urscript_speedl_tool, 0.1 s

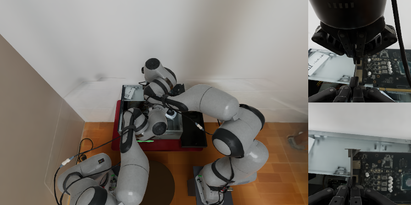R -7 946 600, 0 98 20, 100 -1 7, 3. L -3 947 538, -8 60 80, 100 1 9, 3. Camera 1222, 0 88 48, 100 0 0

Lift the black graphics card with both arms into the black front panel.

speedl(in_tool([0.003, -0.003, 0.001, 0.01, -0.02, -0.03]), a=5) # right
rq_move(255) # right
speedl(in_tool([0.002, -0.003, 0.005, 0.00, 0.00, 0.00]), a=5) # left
rq_move(255) # left
